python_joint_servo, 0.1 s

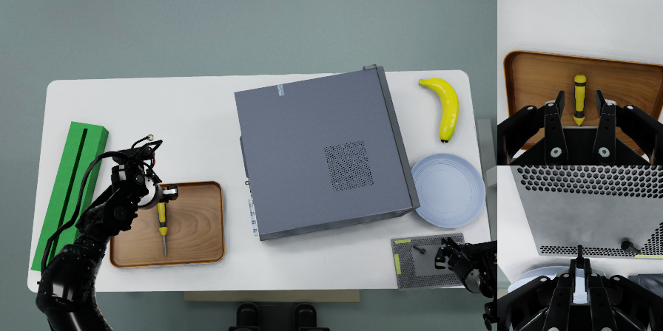R joints 76 -57 -60 91 -67 -23 -3, 319 -409 38, 55 8 -83, -15 99 0, 12. L joints -74 31 10 -53 29 -49 39, 425 319 76, 4 1 -100, 16 -99 0, 47. Camera 211 45 1252, 25 3 -97, 0 -100 -3
right.servo_j([1.321, -0.993, -1.044, 1.596, -1.172, -0.410, -0.049])
right.gripper.move(0.012)
left.servo_j([-1.286, 0.549, 0.168, -0.922, 0.498, -0.860, 0.682])
left.gripper.move(0.047)

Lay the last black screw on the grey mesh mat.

right.servo_j([1.272, -0.975, -1.005, 1.564, -1.171, -0.414, -0.046])
right.gripper.move(0.000)
left.gripper.move(0.048)
